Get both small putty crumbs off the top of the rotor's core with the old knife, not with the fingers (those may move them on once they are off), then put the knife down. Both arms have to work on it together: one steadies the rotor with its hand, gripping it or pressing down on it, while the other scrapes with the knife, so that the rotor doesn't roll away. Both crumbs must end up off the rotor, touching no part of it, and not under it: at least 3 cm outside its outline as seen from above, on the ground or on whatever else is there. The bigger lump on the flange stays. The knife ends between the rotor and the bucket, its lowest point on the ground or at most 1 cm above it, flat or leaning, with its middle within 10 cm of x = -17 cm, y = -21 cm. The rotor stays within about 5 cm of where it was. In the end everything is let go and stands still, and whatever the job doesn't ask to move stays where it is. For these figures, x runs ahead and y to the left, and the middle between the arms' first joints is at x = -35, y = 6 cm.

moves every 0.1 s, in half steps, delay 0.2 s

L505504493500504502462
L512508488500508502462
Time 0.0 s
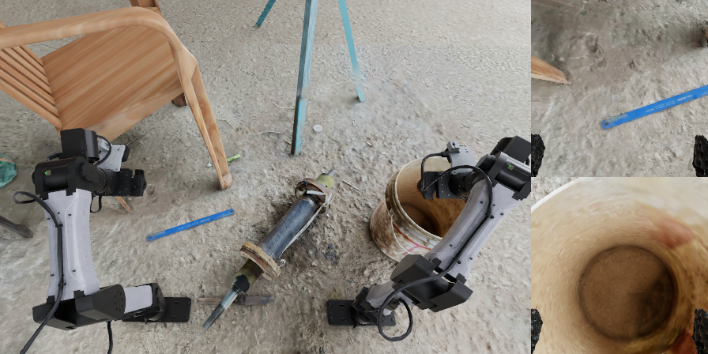C559 R611666346501587549600497503094 L407669347500590544600499501094

L535528459497526506480
L557540432498544510500
L577548409500562512500
L585548402504572513500
L586554404502580511500
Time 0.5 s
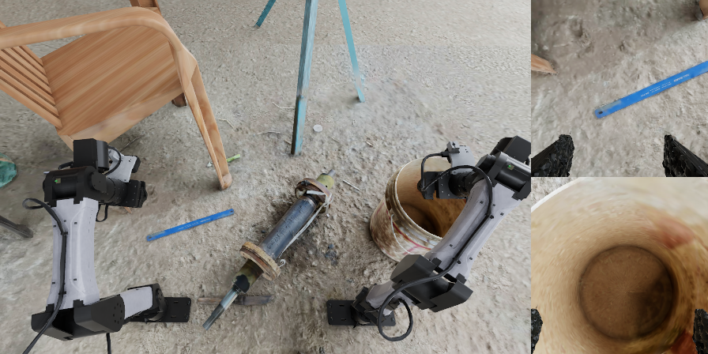C559 R611666346501587549600497503094 L413675339504592539599501488058

L586560406500582510500
L586562408499584506500
L584564408495586503500
L578564407492584499500
L576564405488584496500
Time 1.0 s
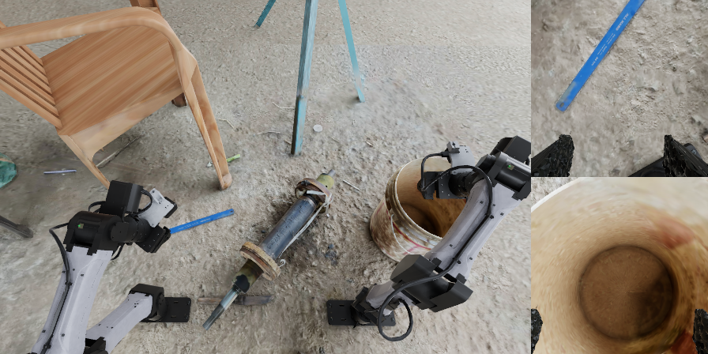C559 R611666346501587549600497503094 L430688318517593532579506439058

L571566400481582493500
L569568398477580492500
L567576397474576488500
L567586397470572485500
L561594412470556483500
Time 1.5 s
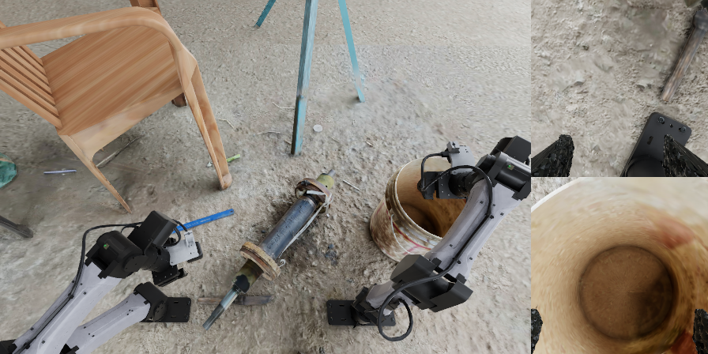C559 R611666346501587549600497503094 L444702297529596507534497406058

L556596426475542480500
L543588456483524481500
L534582479490512484500
L529564497496502485500
L522558500498502488500
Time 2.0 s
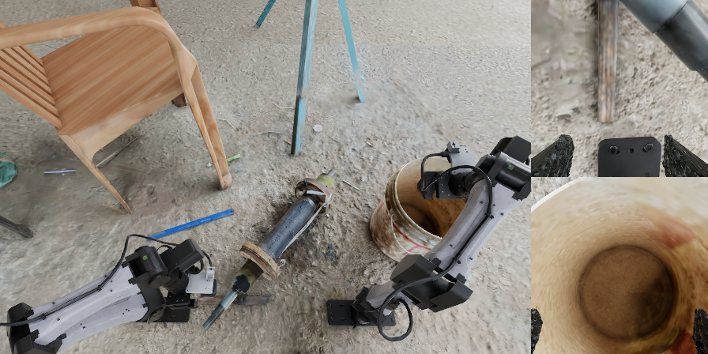C559 R611666346501587549600497503094 L450723282530594481501480402058

L518546499498500489500
L516538499497500491500
L515530496497502491500
L511526496497502493500
L509522493495500493500
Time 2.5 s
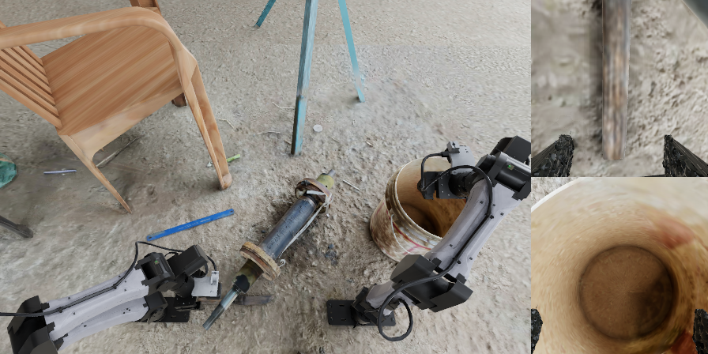C559 R611666346501587549600497503094 L452734282532593481500480402058

L507518493495500495500
L505516493495502495500
L500522490494500499500
L494522487494500501500
L488522486493500505500
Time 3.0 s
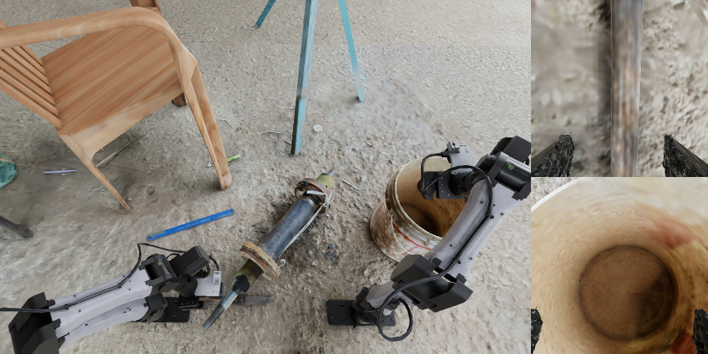C559 R611666346501587549600497503094 L455737284536592483499482402058

L482516483491500507500
L480510483491500509500
L481510481491500509500
L481510481491500509500
L481510481491500509500
L480510483491500509500
L480510483491500509500
L482510483491500507500
L482510483491500507500
L482510483491500507500
L482510483491500507500
L482510483491500507500
L482510483491500507500
L482510483491500507500
L482510483493502507500
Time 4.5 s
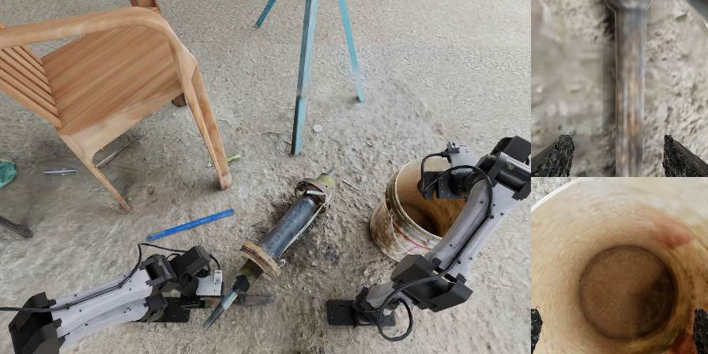C559 R611666346501587549600497503094 L456737284538591483499483402058

L482510483493502507500
L482510483493502507500
L488516488493502507488
L491522491493502507488
L491522492493502507480
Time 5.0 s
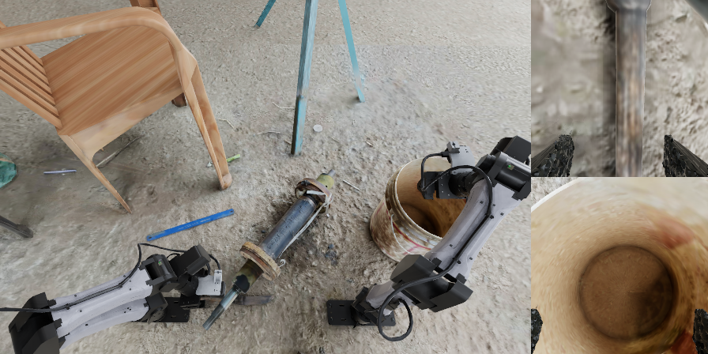C559 R611666346501587549600497503094 L456737284539591483499482402055

L500500500500500500485
L500500500500500500491
L498490498
L496490497
L498490498
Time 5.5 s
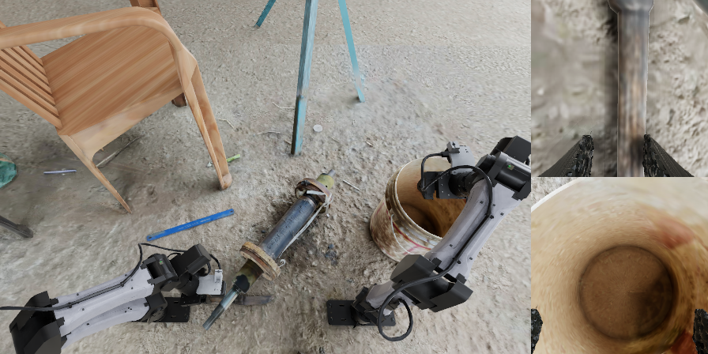C559 R611666346501587549600497503094 L456737284539590482499481402034

L496492497
L498492500
L498492500
L498492500506500501500
L498494500510500502500
L498498500518500501500
L501500506526498500500
L502500511526494500500
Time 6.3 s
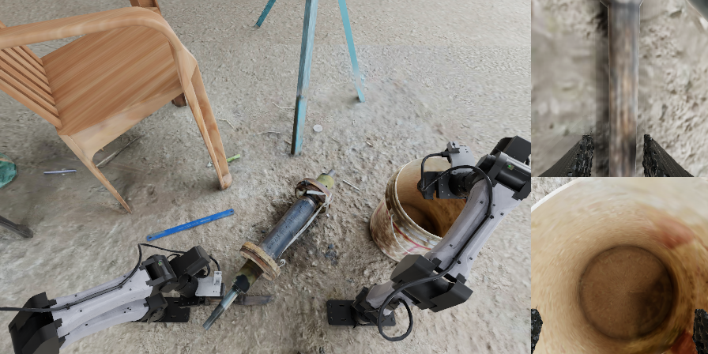C559 R611666346501587549600497503094 L456737283538591482498481402034

L503500517524490500500
L507496521520490499500
L506496523516490499500
L506496523512490498467
L509494522511492498467
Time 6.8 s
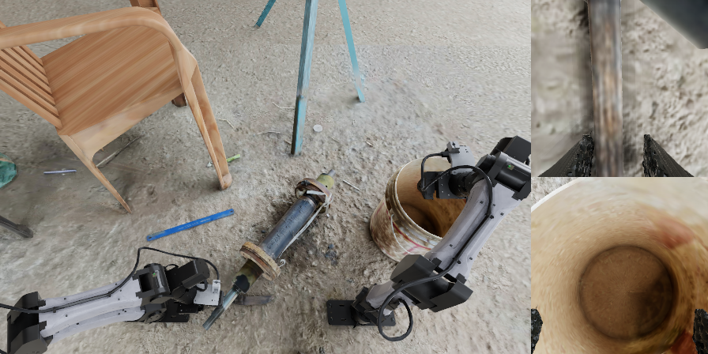C559 R611666346501587549600497503094 L455738281538592489495491401034

L509494518511494498485
L510494516511496498484
L509494518511496498484
L510494516509496497490
L510494516509496497490
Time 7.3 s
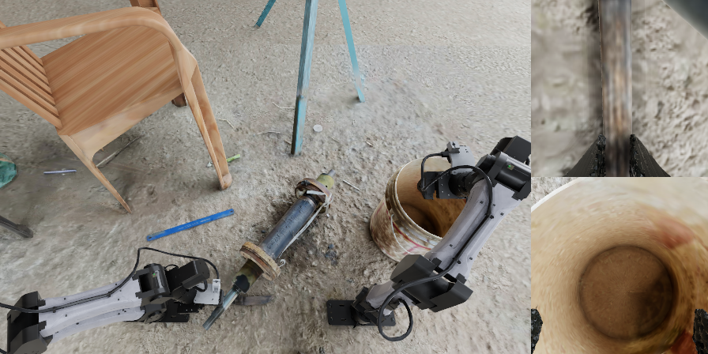C559 R611666346501587549600497503094 L455738282538592491497492400017

L510494516509496497490
L509494518511496498490
L509494518511496498490
L509494518511496498490
L510494516511496498490
L510494516509496497490
L508494515509496497490
L508494513509498497490
L508494513509498497490
L508494515509498497490
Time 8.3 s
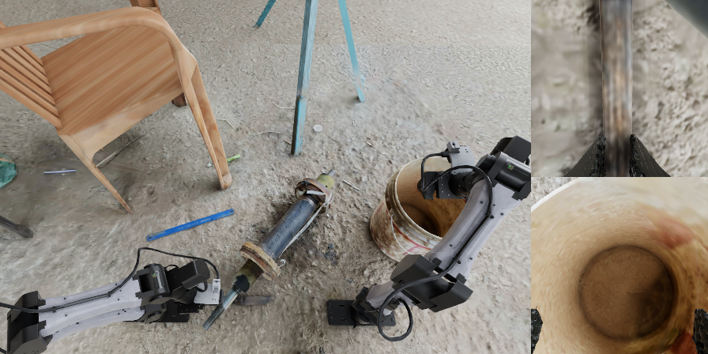C559 R611666346501587549600497503094 L455738282537592492498492400017

L508494515509498497490
L508494513509498497490
L508494513509498497490
L508494515509498497490
L503490507504500499490
L498486500500502500490
L503478509500516500490
L505472517502528500490
L508468528502544500490
L511466534505558497490
L502468539505564493490
L495468542506568489490
L476470547506562487490
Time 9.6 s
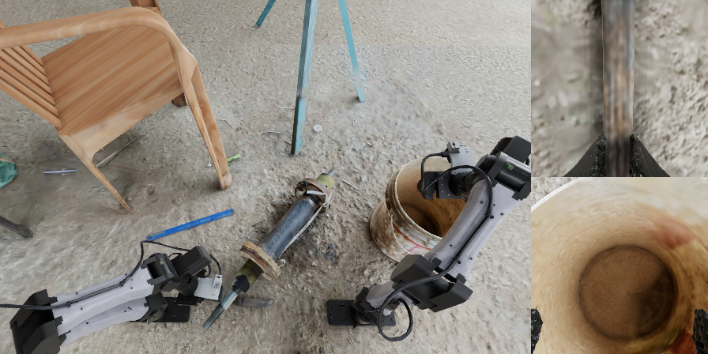C559 R611666346501587549600497503094 L453737286531594484484489402017

L463472553506556487490
L449474555508538487490
L442476556510526487490
L437476555510508487490
L431478554509498491490
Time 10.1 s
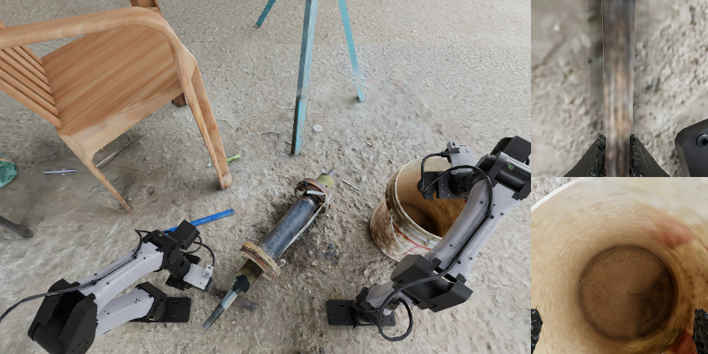C559 R611666346501587549600497503094 L443737295527593476465486407017

L425480549511486494490
L422480546511480498490
L424478545508474499490
L428476545508470501490
L441472551508460501490
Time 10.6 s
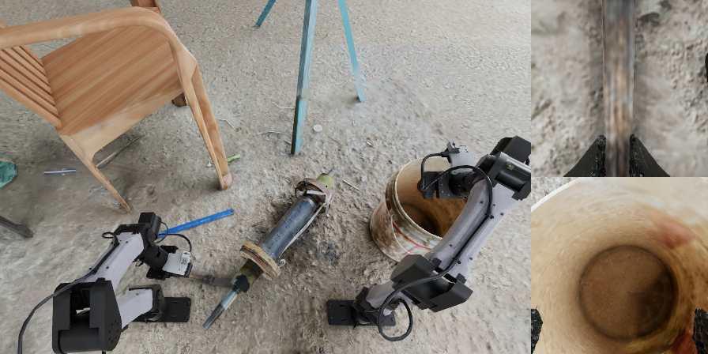C559 R611666346501587549600497503094 L428737302535592483482489402017

L453468555506452501490
L488464565504448501490
L516460576504444501490
L545458584506442501490
L562454593510442500490
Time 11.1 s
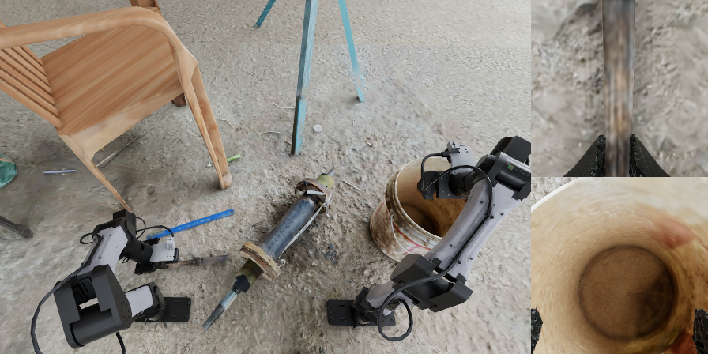C559 R611666346501587549600497503094 L420735309537593493512488401017

L571450600516440499490
L578446606519438497490
L588444611519436497490
L593442616519434497490
L598444619521432497490
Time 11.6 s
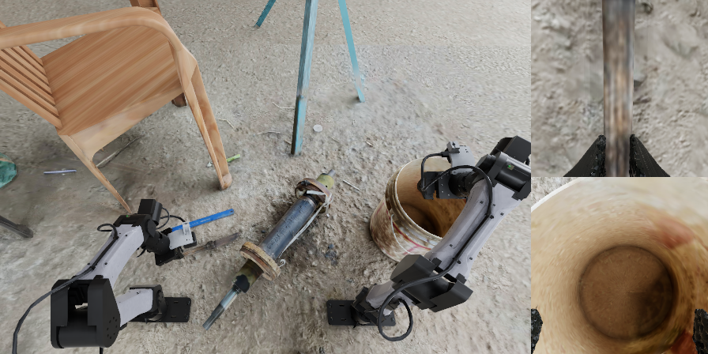C559 R611666346501587549600497503094 L433732317534594499537486408017

L602450620521428497490
L612454621523424498490
L623452627525420498490
L635456633527416496490
L643460634530412493490
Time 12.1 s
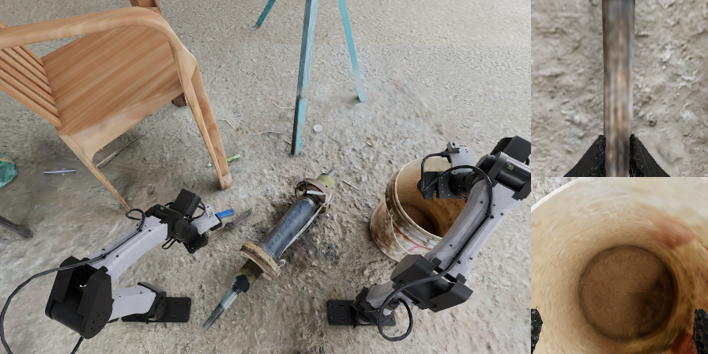C559 R611666346501587549600497503094 L452730327526596507564488424017

L639470630530414491490
L633480620532416491490
L612492609530428489490
L594500596530440489490
L565502577526456488490
